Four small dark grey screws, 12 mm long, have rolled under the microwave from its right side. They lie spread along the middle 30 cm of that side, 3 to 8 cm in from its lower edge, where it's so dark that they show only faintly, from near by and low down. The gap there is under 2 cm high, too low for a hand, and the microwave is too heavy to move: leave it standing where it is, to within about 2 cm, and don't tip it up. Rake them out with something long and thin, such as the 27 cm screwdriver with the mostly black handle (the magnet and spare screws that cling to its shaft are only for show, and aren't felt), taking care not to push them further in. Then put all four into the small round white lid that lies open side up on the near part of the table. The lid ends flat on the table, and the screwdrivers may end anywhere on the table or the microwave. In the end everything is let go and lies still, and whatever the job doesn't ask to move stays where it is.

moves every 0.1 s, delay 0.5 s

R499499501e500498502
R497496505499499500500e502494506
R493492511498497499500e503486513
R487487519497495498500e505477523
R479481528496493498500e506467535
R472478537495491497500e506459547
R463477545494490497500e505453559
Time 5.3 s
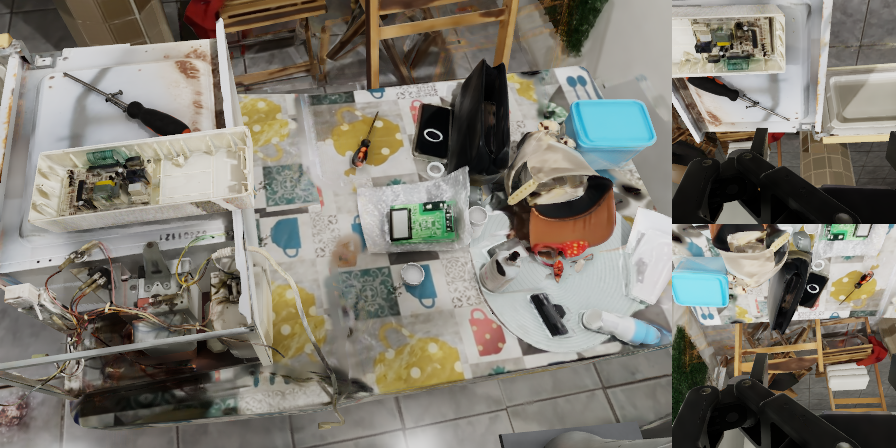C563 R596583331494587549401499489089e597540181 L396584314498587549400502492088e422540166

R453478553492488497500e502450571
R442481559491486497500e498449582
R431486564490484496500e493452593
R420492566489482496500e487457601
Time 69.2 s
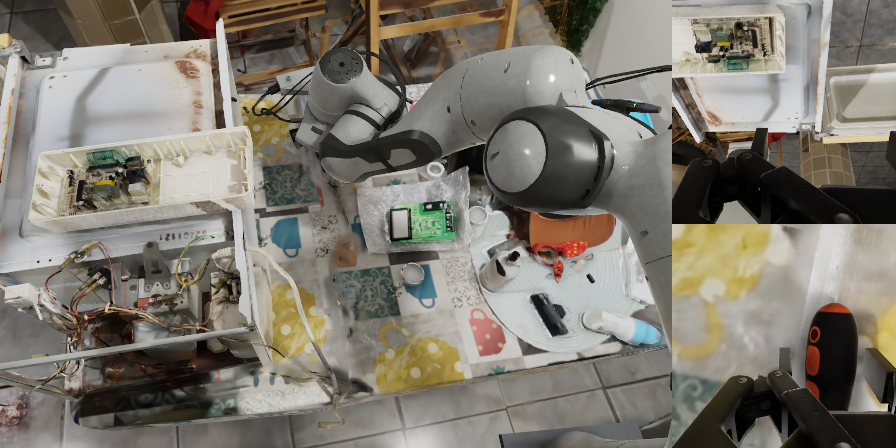C563 R499724413490596527594500535058e568601320 L396584314498587549400502492088e422540166

R500463484498502500500
R502454468495504499500
R504462454493506498490
R507474444492507497490
R509485439491508497492
R510492450493506498500
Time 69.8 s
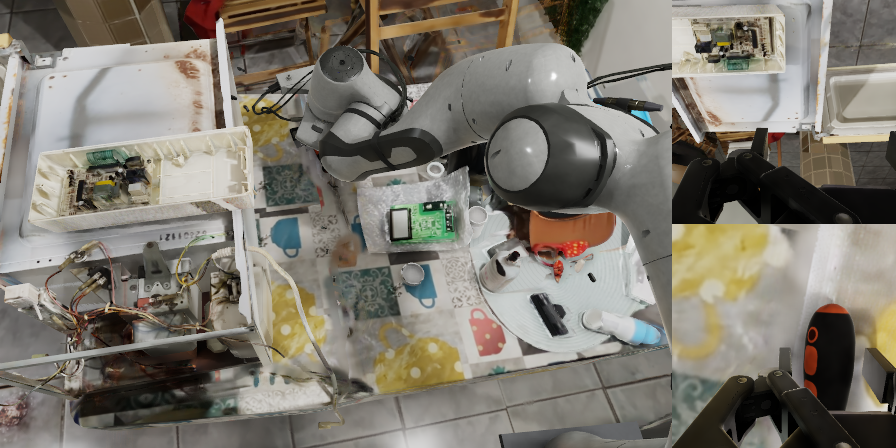C563 R499722413490596527594500535058e568599320 L396584314498587549400502492088e422540166

R511493452493507498493
R511493453494507498494
R509492450494508498494
R507491459495507498500
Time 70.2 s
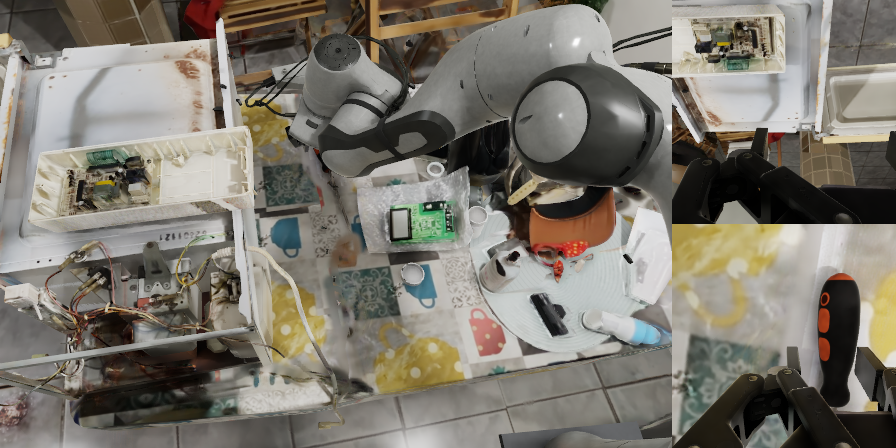C563 R498714404492597522595501531047e570587320 L396584314498587549400502492088e422540166

R506490459495507498493
R505490458495507498494
R505490453494508498500
R504490461496506498500
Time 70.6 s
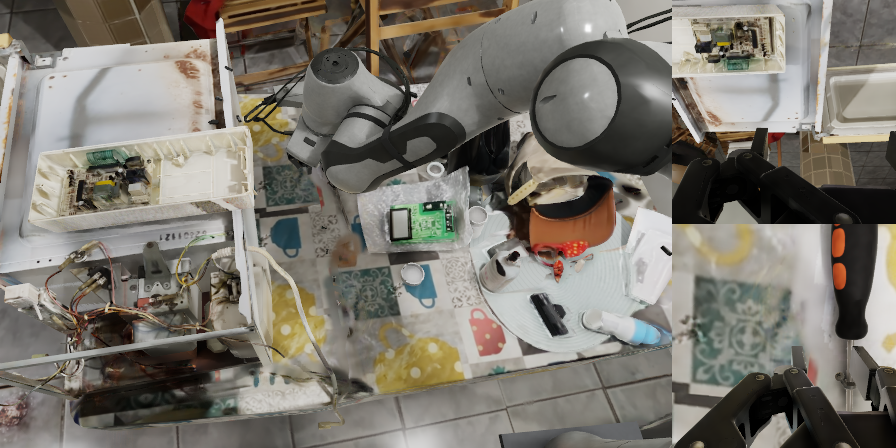C563 R499715389494599514597502525040e571579319 L396584314498587549400502492088e422540166

R503491463496506498494
R502493466497506498494
R501494468497506499500
R500494472497505499500
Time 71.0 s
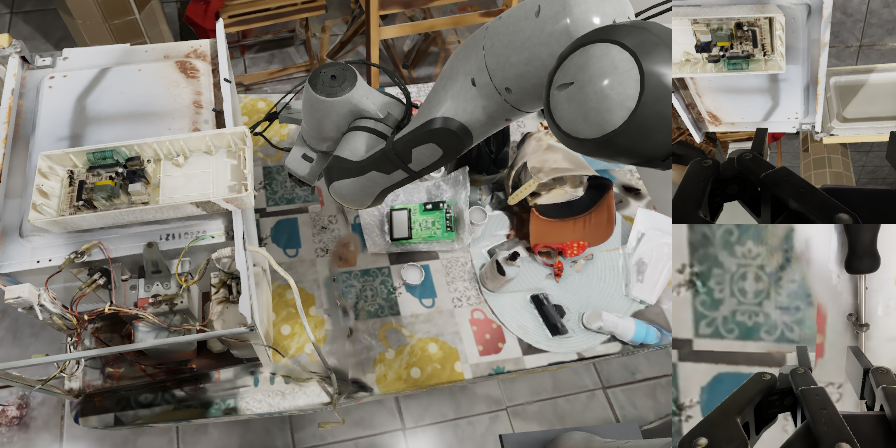C563 R501715377497600508598502519034e571574318 L396584314498587549400502492088e422540166

R499494477498504499500
R498492486500503500500
R497495493
R496497498
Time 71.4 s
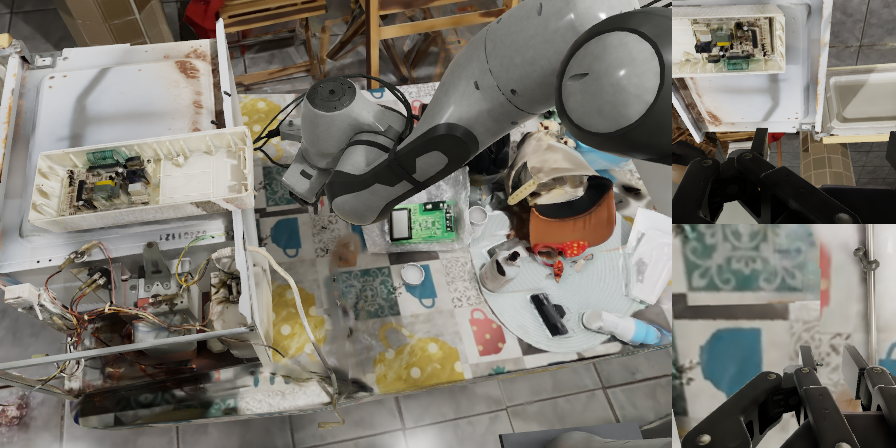C563 R502716365499600502599501513028e571570317 L396584314498587549400502492088e422540166

R496500500
R495502502
R495505503
R494507504
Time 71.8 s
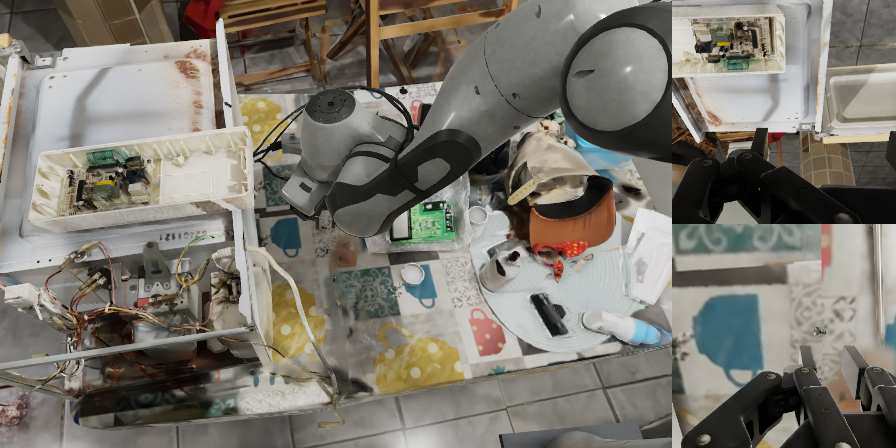C563 R503717358500600498599500510028e571568316 L396584314498587549400502492088e422540166

R493507504
R492505505502501501500
R492503506503501502500
R491502508503501502500
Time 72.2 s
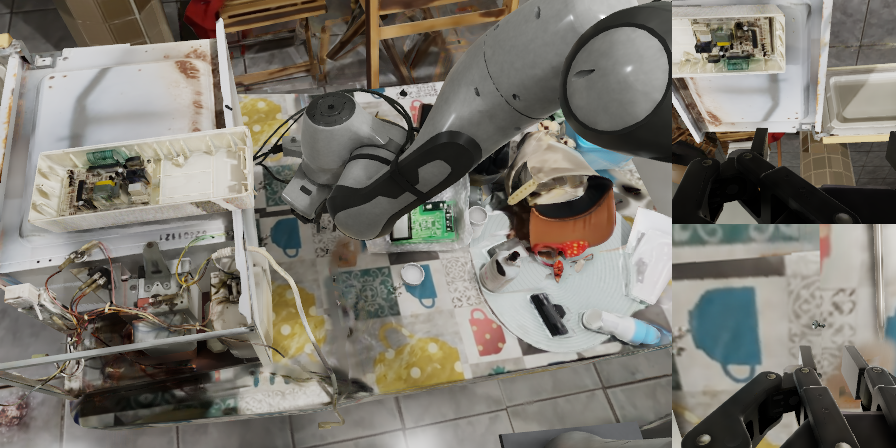C563 R504718357500600498600500510028e571568316 L396584314498587549400502492088e422540166

R491501508503501502500
R491501508503501502500
R492501507503501501500
R494502506
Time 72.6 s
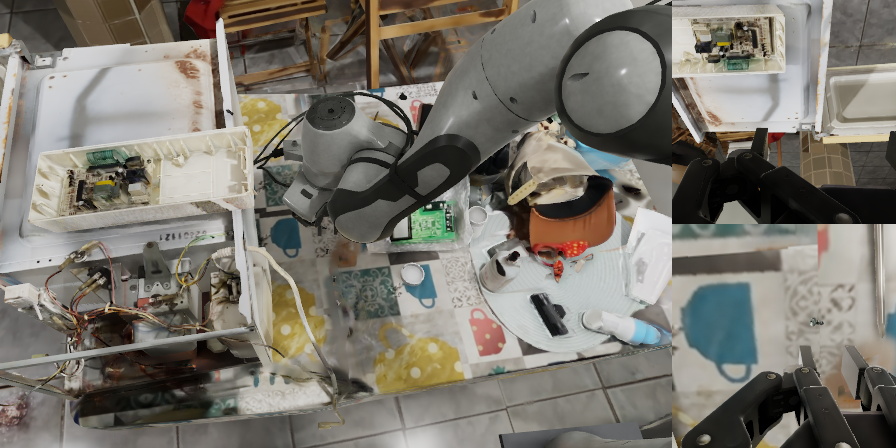C563 R504719356501600497600499510028e571569316 L396584314498587549400502492088e422540166

R497502504
R499501502
hold
hold
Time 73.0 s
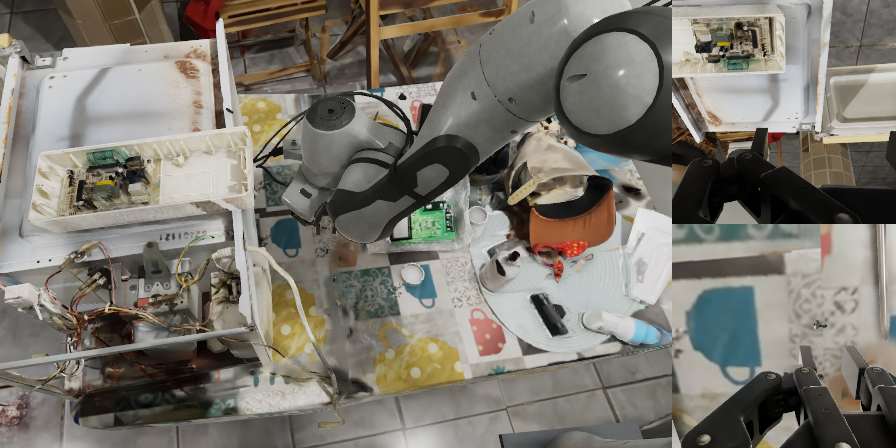C563 R503719357500600498600500509028e570569316 L396584314498587549400502492088e422540166

hold
hold
hold
R501501501500508500500
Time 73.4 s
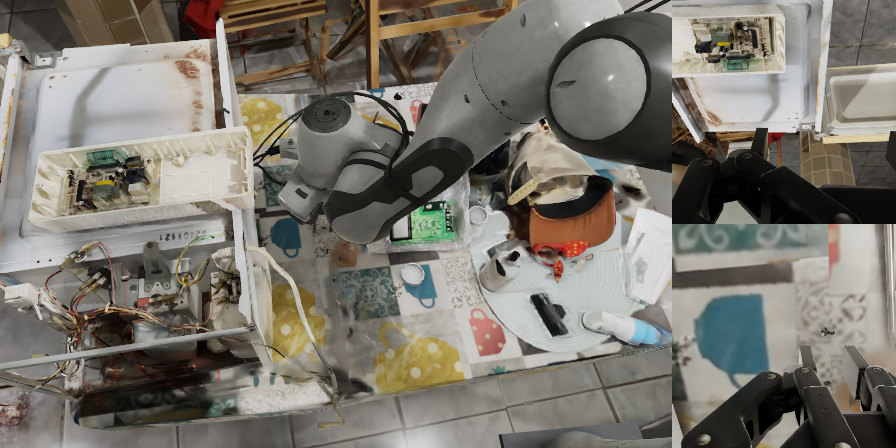C563 R502719358500600500600500508028e569570316 L396584314497587549400502492088e422540166

R501502501500517500500
R501504502500523500500
R501505502499526500500
R500506502499528500500
R499506502499528501500
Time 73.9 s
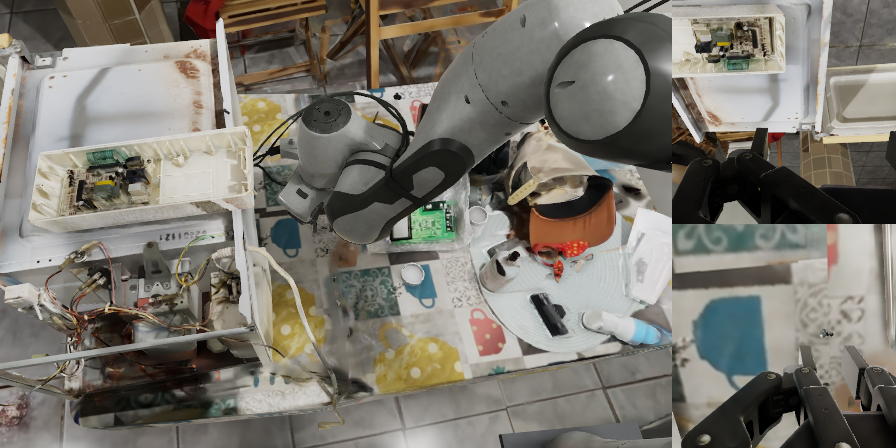C563 R502720358500600500600500508028e569570316 L396584314497587549400502492088e422540166

R498507502499529500500
R498507502499529500500
R498507502499529500500
R498507502499529500500
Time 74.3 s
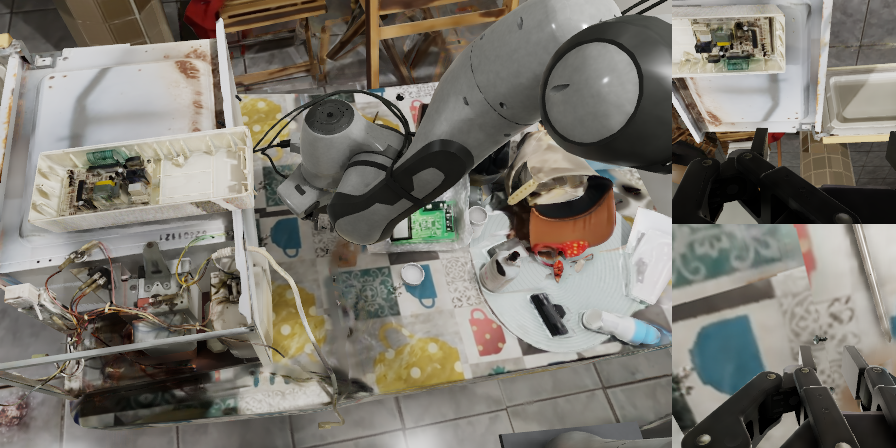C563 R503721359500600501599500486028e568570316 L396584314497587549400502492088e422540166

R498506502499529500500
R498506501499529500500
R498505500499529501500
R498505500499530501500
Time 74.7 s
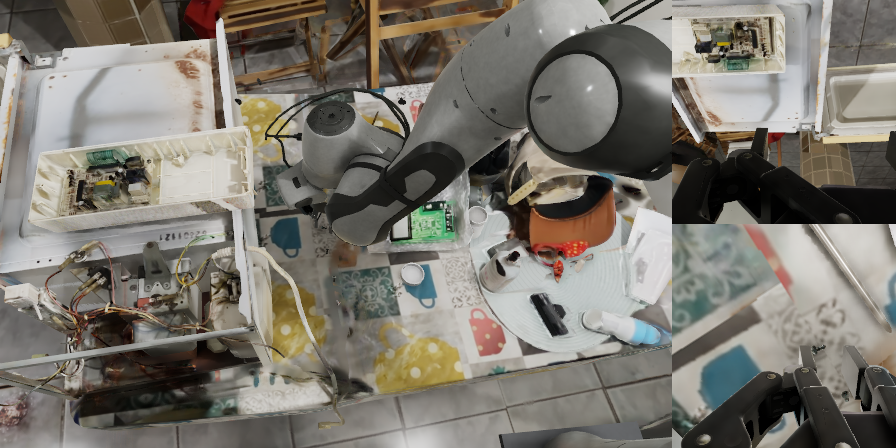C563 R504722360500600501591500458028e566571315 L396584314497587549400502492088e422540166

R498504499499530500500
R499504499499529500500
R498503498499529500500
R498503498499529500500
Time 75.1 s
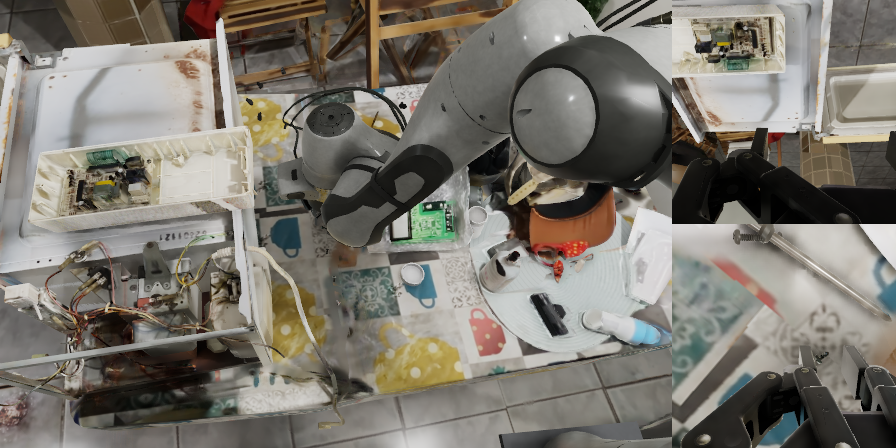C563 R504724361500600501575501434028e563572315 L396584314497587549400502492088e422540166

R499503498499521500500
R499503499499513500500
R500502499499506500500
R500501499499504500500
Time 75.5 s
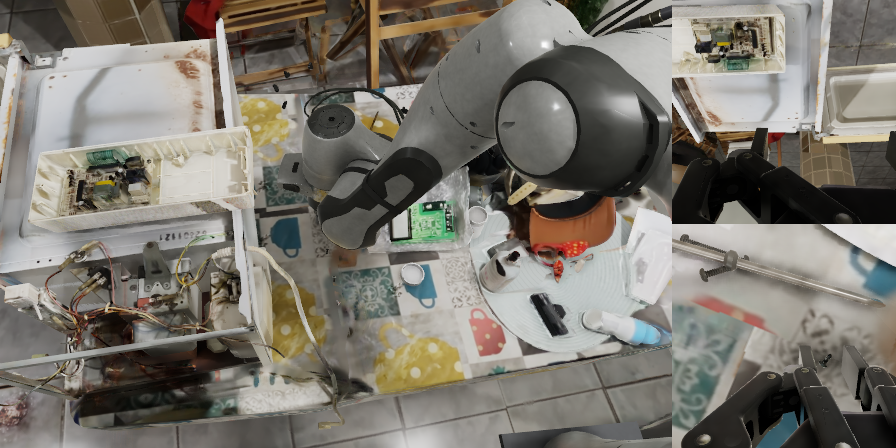C563 R503725361500600501552501415028e560572314 L396584314497587549400502492088e422540166

hold
R499501498
R499501498
R499501498
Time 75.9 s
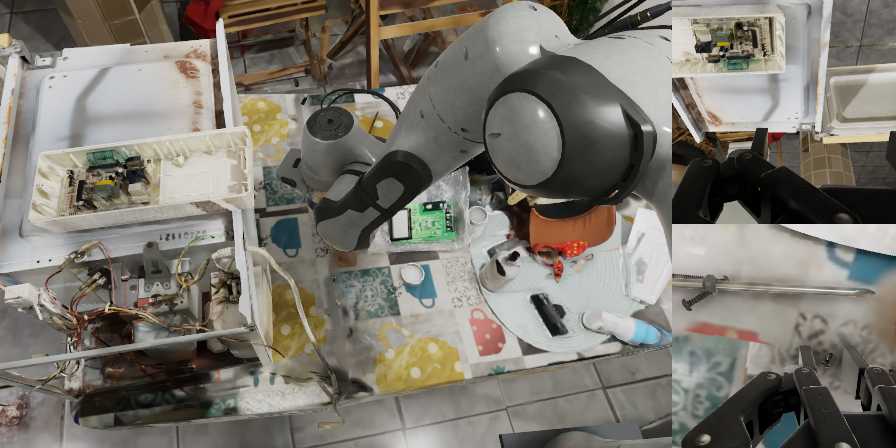C563 R503726361500600501535501406028e558572313 L396584314497587549400502492088e422540166

hold
hold
hold
hold
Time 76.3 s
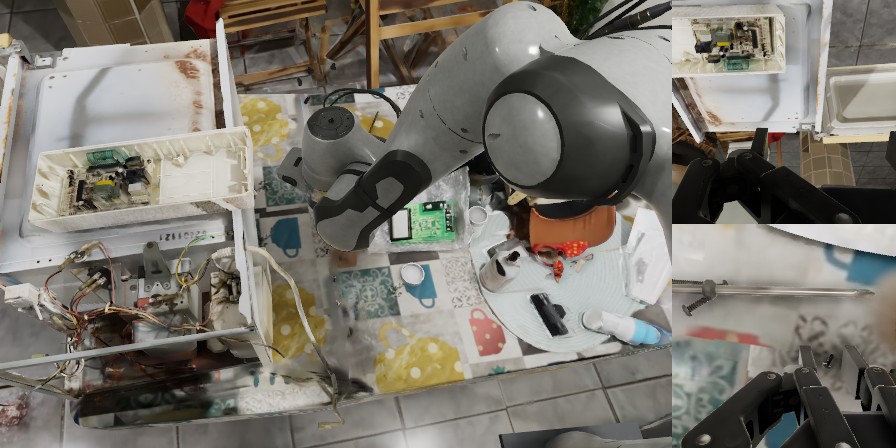C563 R503726361499600501533501406028e558572312 L396584314497587549400502492088e422540166

hold
R501500500499499500471
R501499500499499499471
R501499499499499499475
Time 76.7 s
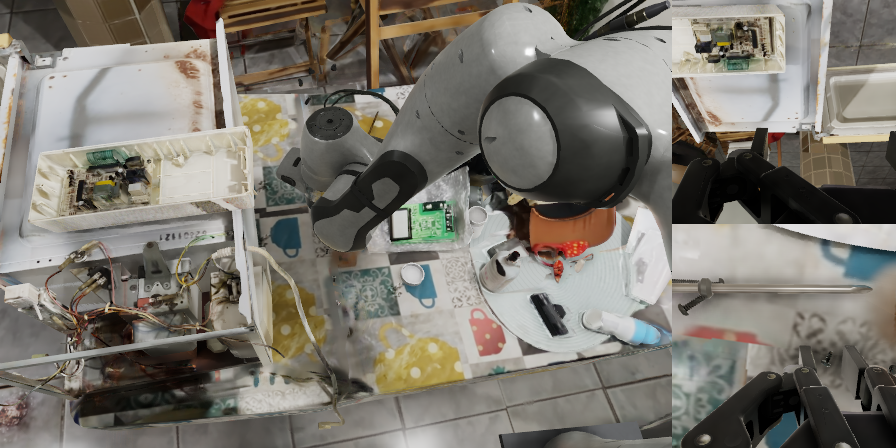C563 R503726361499600501532501405028e557572312 L396584314497587549400502492088e422540166

R502496498499499499484
R502496498499500499493
R502496498499500499493
R502485498499500499493
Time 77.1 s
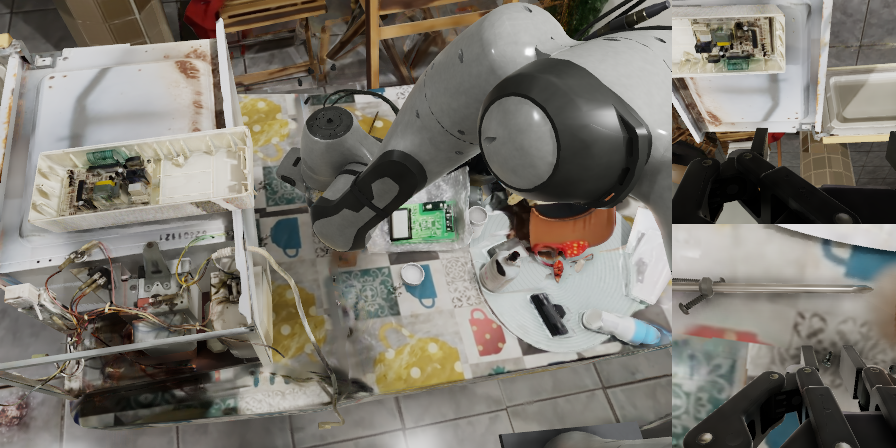C563 R503726361499600501532501405021e557572312 L396584314497587549400502492088e422540166

R502473498
R514459491499495499493
R527447482499490499493
R541454472498486499493
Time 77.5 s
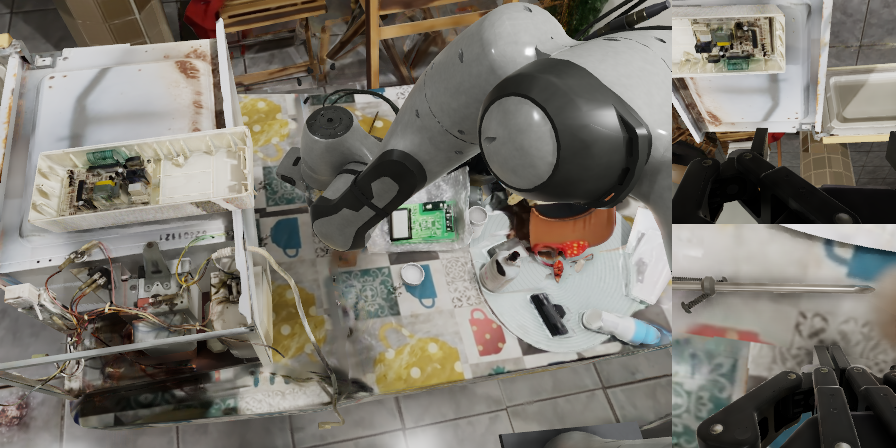C563 R503726361499600501533501406007e557572312 L396584314497587549400502492088e422540166

R550465466498484499493
R553477464499482499493
R540485469499486501493
R537488469500486501493
R538488470500484501493
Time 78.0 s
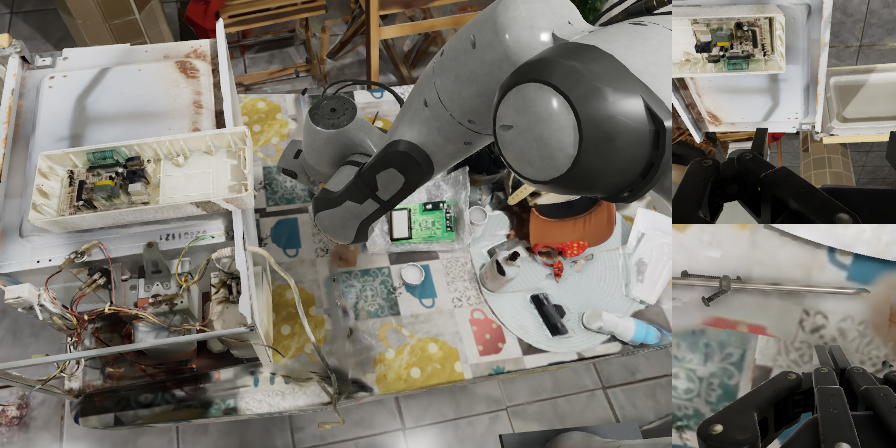C563 R505719362499600501538502407007e559567311 L396584314497587549400502492088e422540166

R542487469501482501493
R534487475501486501493
R536486475501486501493
R537486474501485501493
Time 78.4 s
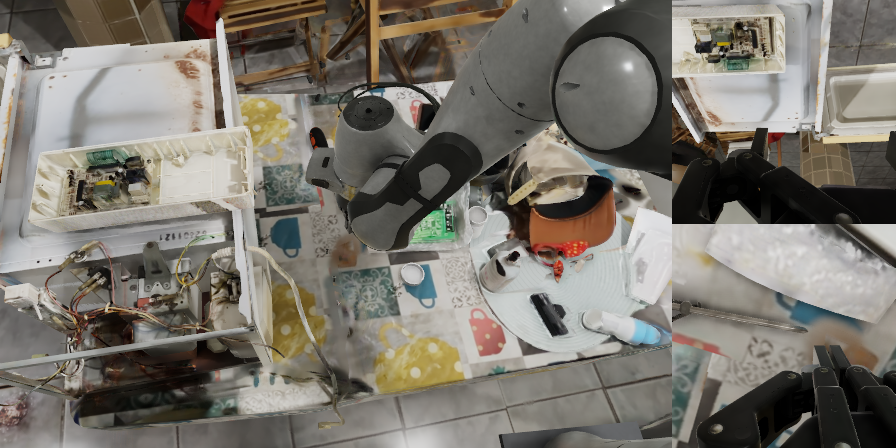C563 R518715355501600500551499414007e566558310 L396584314497587549400502492088e422540166

R542486472501483501493
R533486476501486501493
R531490477500487501493
R526493478501488501493
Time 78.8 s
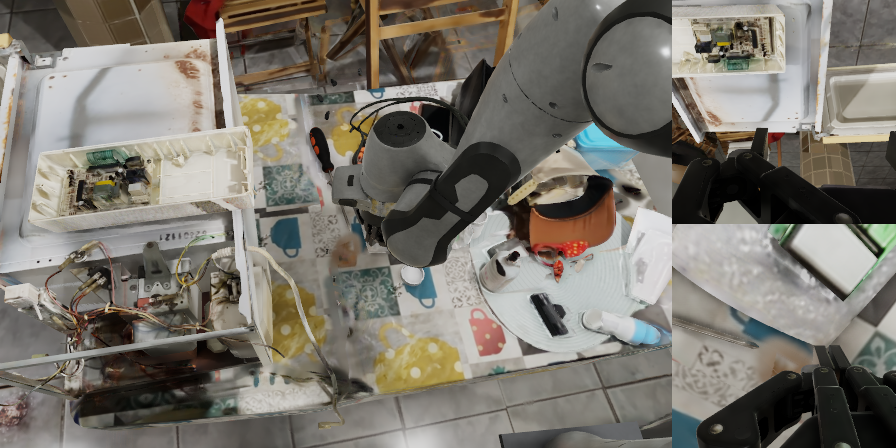C563 R528716349500600499563499422007e570554310 L396584314497587549400502492088e422540166

R524495479501489502493
R521496480501490502493
R516495482500491502493
R508498486500494501493
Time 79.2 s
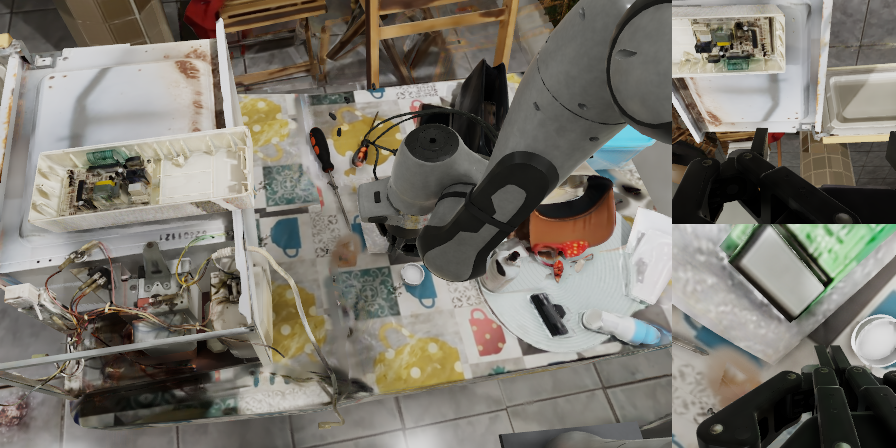C563 R539716344501600499573499432007e573552309 L396584314497587549400502492088e422540166

R502500489500496501493
R498502492500497502493
R497505492500498502493
R497507493
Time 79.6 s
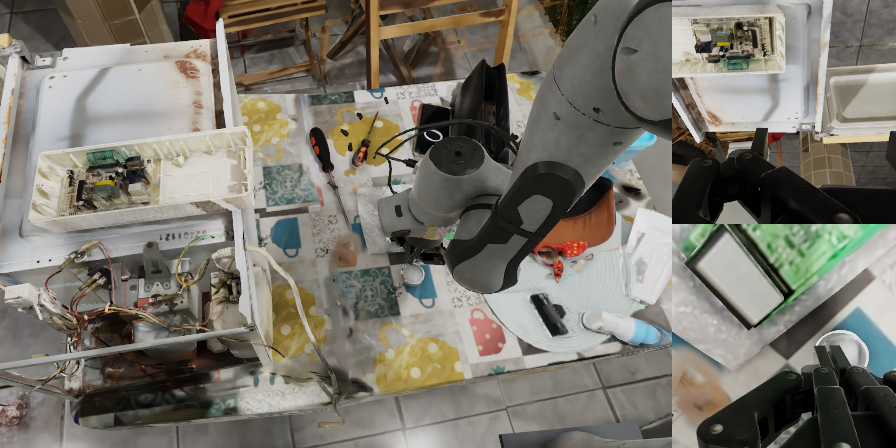C563 R547717340501600500579499439007e575551309 L396584314497587549400502492088e422540166

R497508494
R496506496
R496504497
R496501497
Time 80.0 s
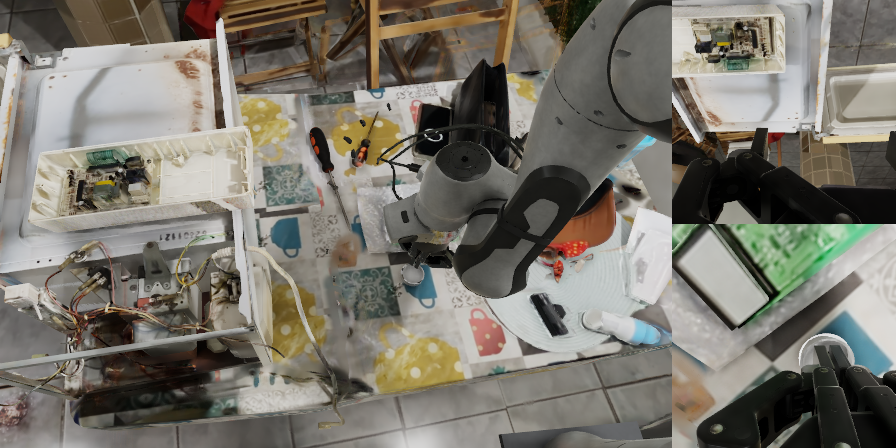C563 R549718339501600500581499441007e574552309 L396584314497587549400502492088e422540166

R496499497
R496498497
R496498496
R497499496
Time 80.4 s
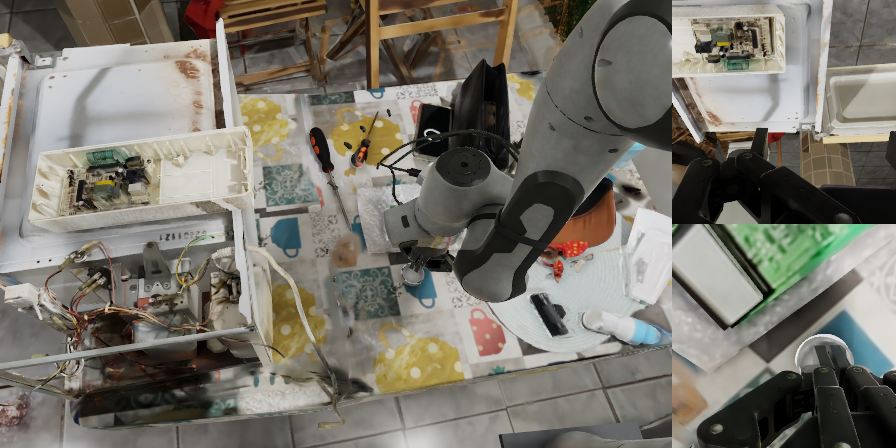C563 R549720338501600499581499442007e573554310 L396584314497587549400502492088e422540166

R498499497
R499499497
R500499498
hold
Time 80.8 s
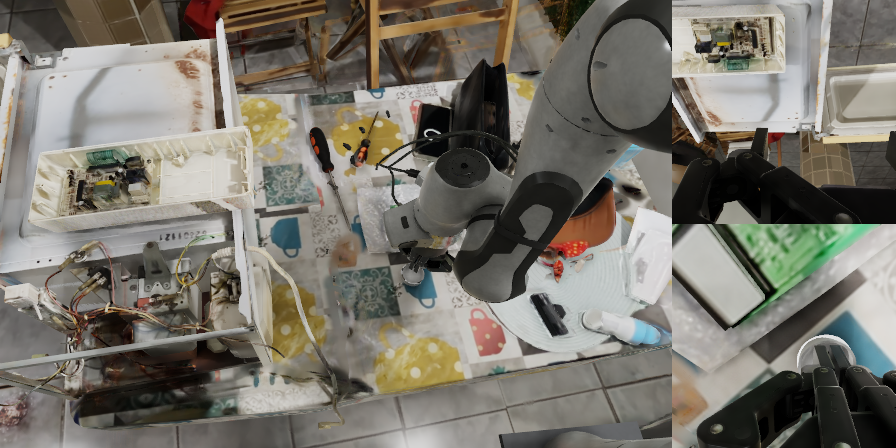C563 R549720338501600499582499443007e573554310 L396584314497587549400502492088e422540166

hold
hold
hold
hold
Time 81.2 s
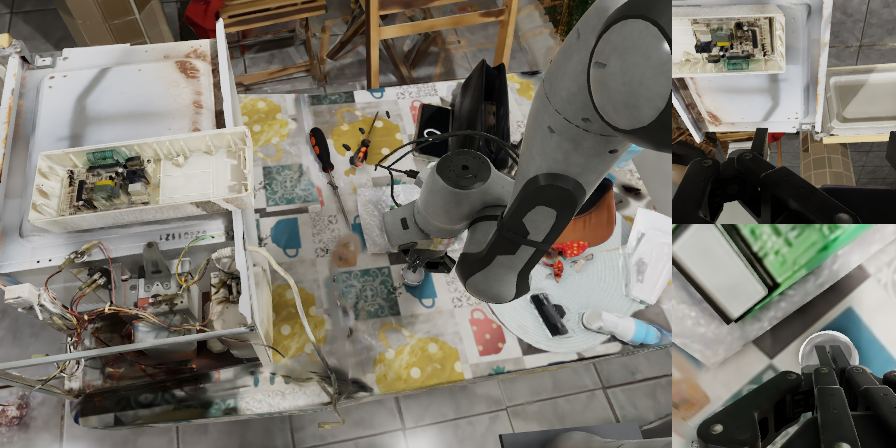C563 R548720337500600500582500443007e573554310 L396584314497587549400502492088e422540166

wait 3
R500499500500500500521
R500499500500500500521
R500499500500500500520
R500499500500500500511
hold
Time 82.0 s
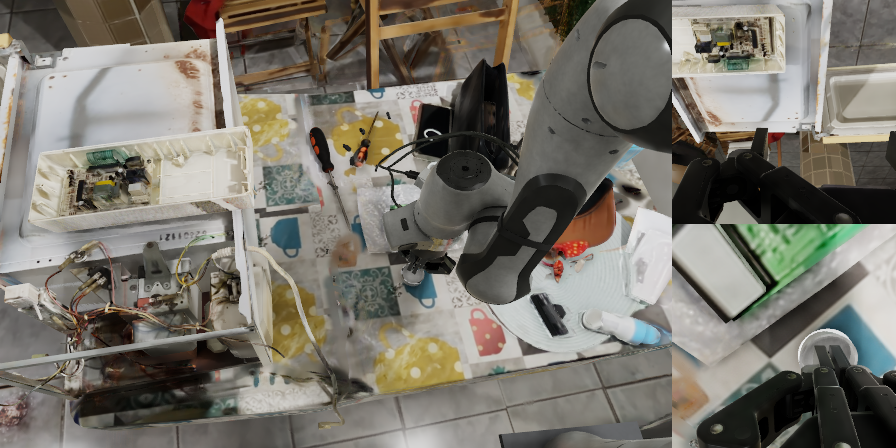C563 R548720337500600500582500443007e573554310 L396584314497587549400502492088e422540166

hold
hold
hold
hold
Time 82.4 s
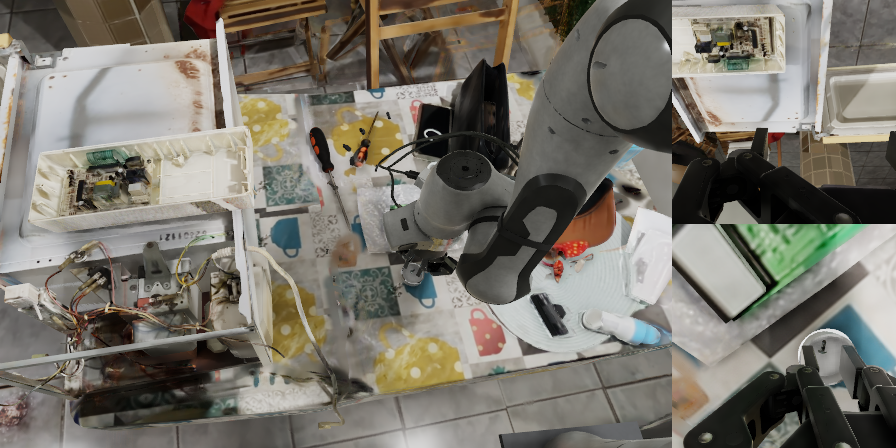C563 R548720337500600500582500443027e573554310 L396584314497587549400502492088e422540166

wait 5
R500489500
R500479500
R486475497500495500500
R474475494499490499500
R469480491498488498500
R463488489498486498500
R461494489497485498500
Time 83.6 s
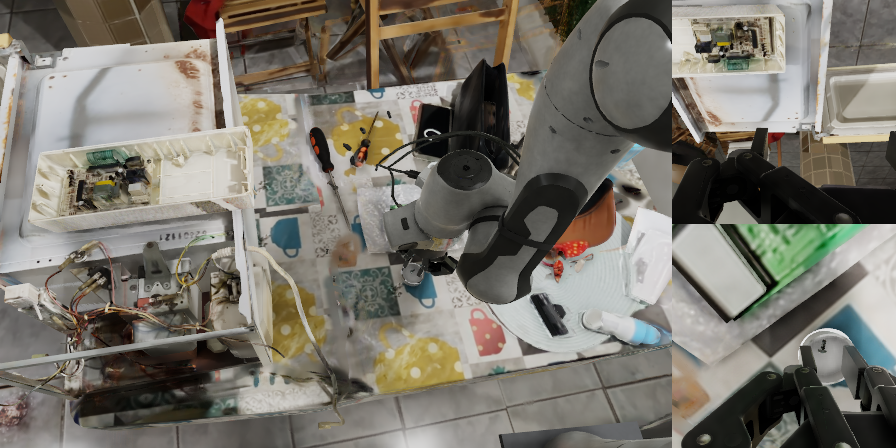C563 R548719337499600500582501442028e573553310 L396584314497587549400502492088e422540166

R459499490497485498500
R471501495497489498500
R469503498497489499500
R465504498497488499500
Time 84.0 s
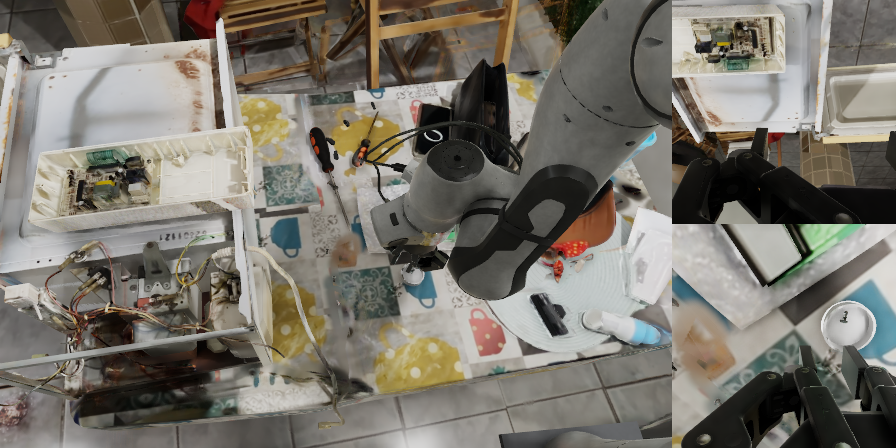C563 R540713336497600500586502449028e575549307 L396584314497587549400502492088e422540166

R458506496497486500500
R466508497497490500500
R467512496497491499500
R471515497497491499500
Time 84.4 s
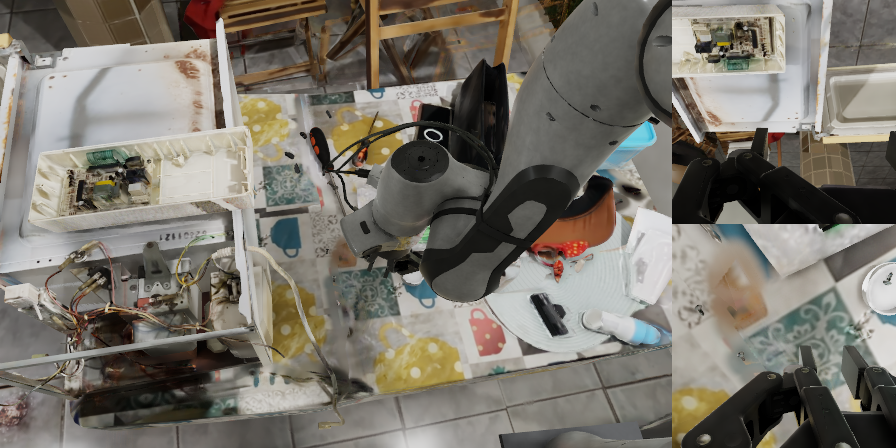C563 R528710331498600498592501461028e573547306 L396584314497587549400502492088e422540166

R471517497497491499500
R472517497497492499500
R474516497497493499500
R481514499497496499500
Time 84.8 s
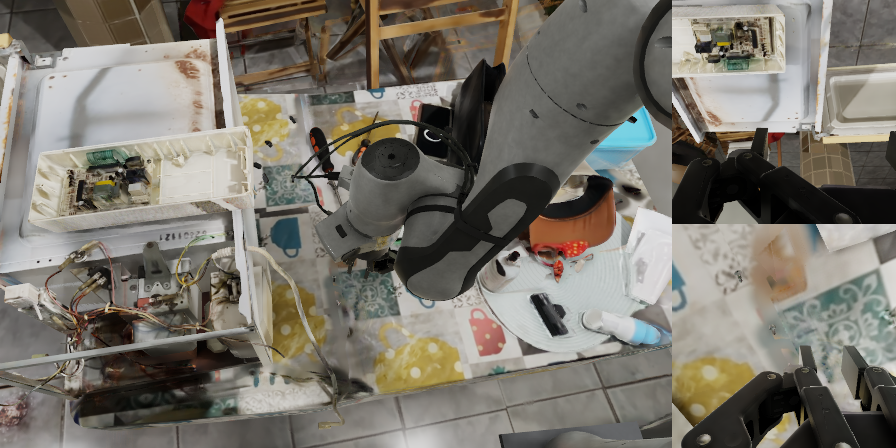C563 R518709330497600497596502472028e572548306 L396584314498587549400502492088e422540166

R487516500497497498500
R492517501497499498500
R493519500
R493520500
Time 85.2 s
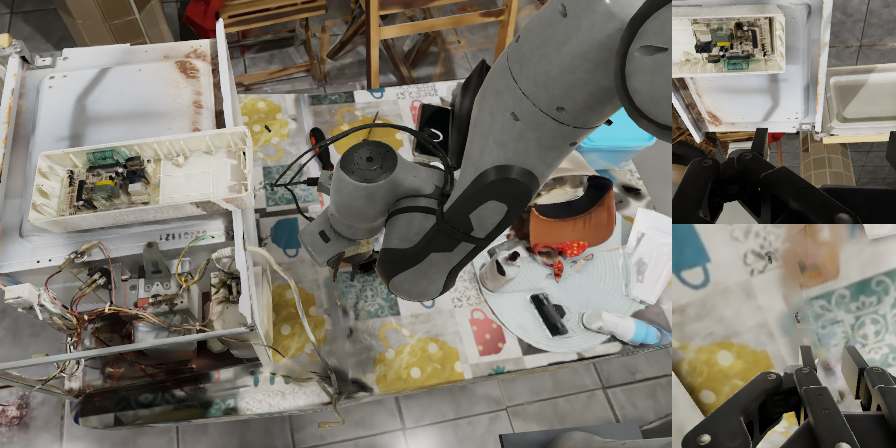C563 R512710329497600496598502480028e570551307 L396584314498587549400502492088e422540166

R494521500
R495521501
R495518501
R496515502
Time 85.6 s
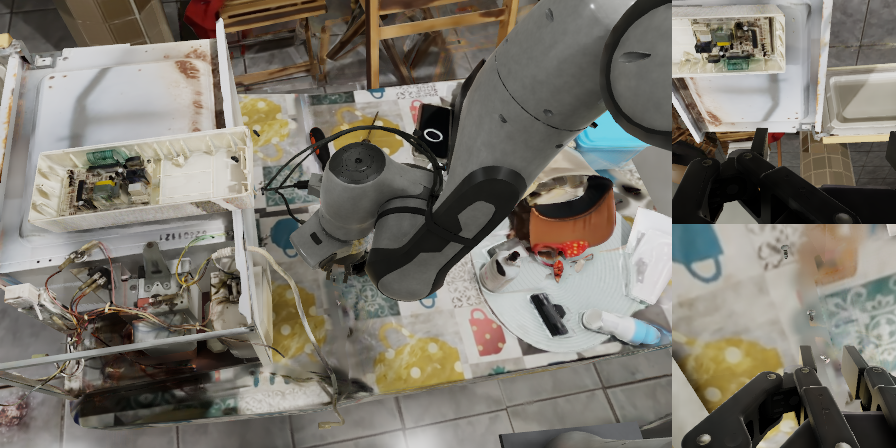C563 R509712328497600495598502482028e569553308 L396584314498587549400502492088e422540166

R496513502
R496511503
R496511503
R497511502
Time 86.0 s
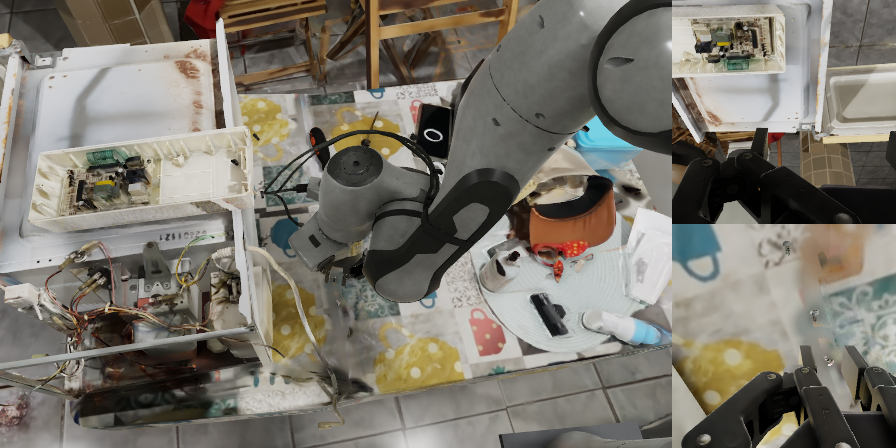C563 R509714328497600493598502482028e569555310 L396584314498587549400502492088e422540166

R497510501
R498508500
R499504501
hold
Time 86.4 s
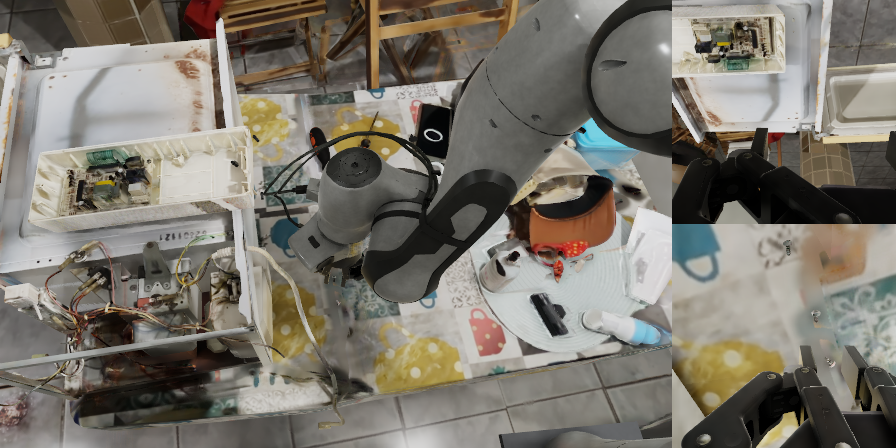C563 R508715328497600493598501482028e568556310 L396584314498587549400502492088e422540166

hold
R501498500
R501498499
R501498499
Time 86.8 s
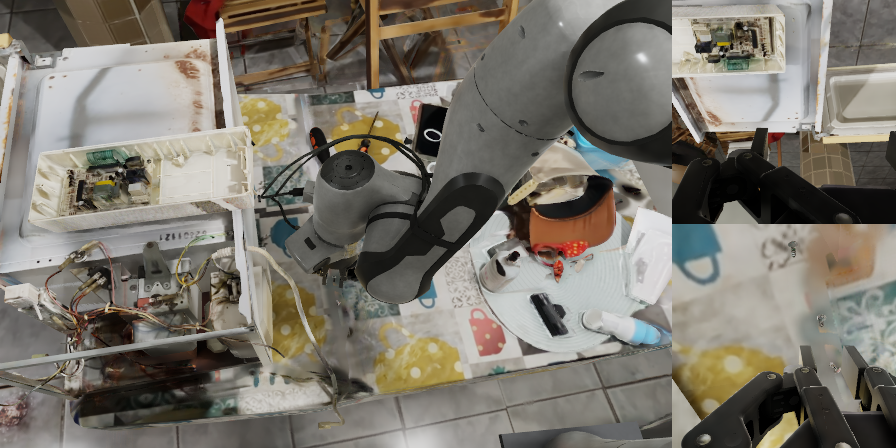C563 R508718328498600493598500482028e566558310 L396584314498587549400502492088e422540166

R501498499
R501498499
R501498499
R501498499
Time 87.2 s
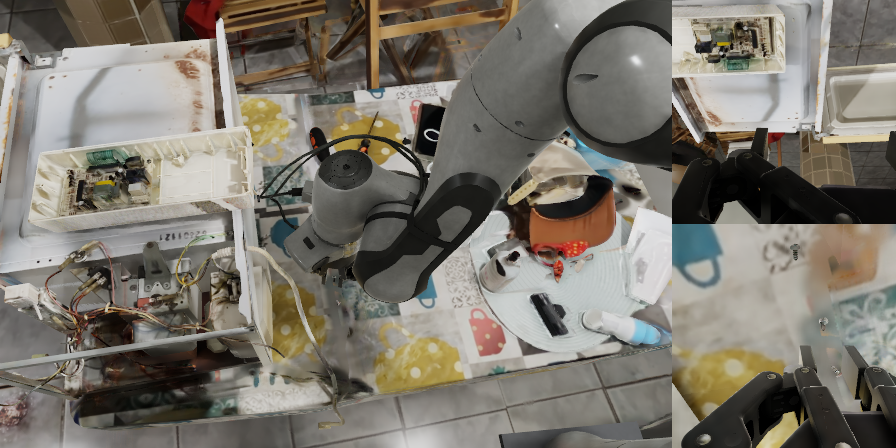C563 R507718329499600493598500482028e566559311 L396584314498587549400502492088e422540166

R501498499
R502504502
R503508505
R503510506
R502513506
R500514506
R498516507
R497514506
R497514506
R497513505
R497512504
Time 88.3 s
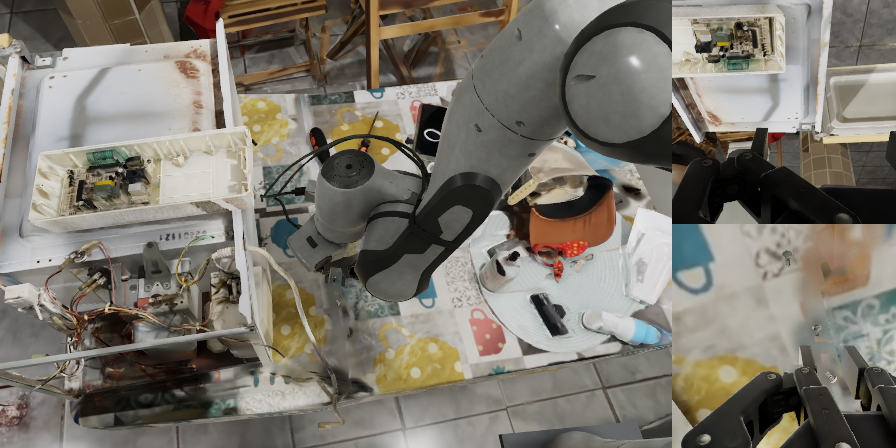C563 R509719329500600493598499482028e566559311 L396584314498587549400502492088e422540166

R496511504
R496511503
R496510503
R496509503
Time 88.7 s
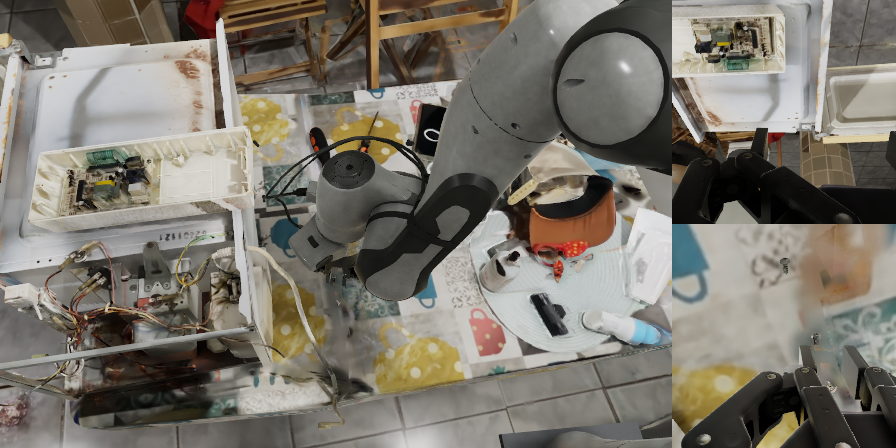C563 R510721330500600492598499482028e566561312 L396584314498587549400502492088e422540166

R495508503
R495507503
R496506503
R496505502
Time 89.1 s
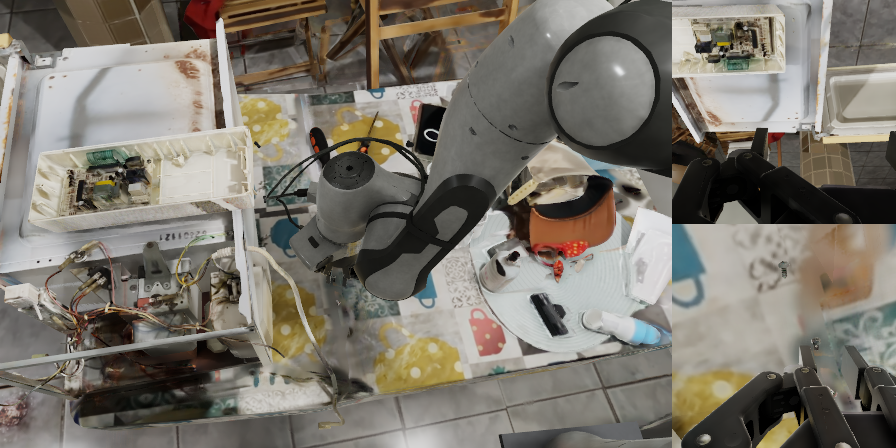C563 R510723331500600492598499482028e566563312 L396584314498587549400502492088e422540166

R497503501
hold
hold
hold
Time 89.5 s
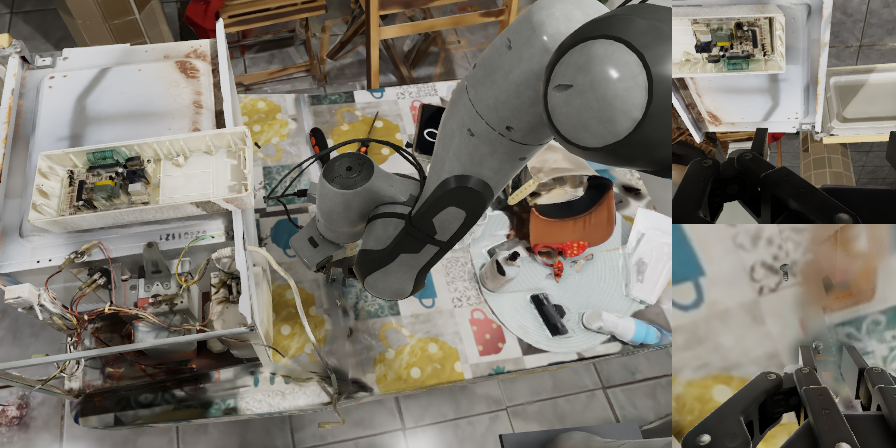C563 R509724331500600492598499482028e566564313 L396584314498587549400502492088e422540166

hold
hold
hold
hold
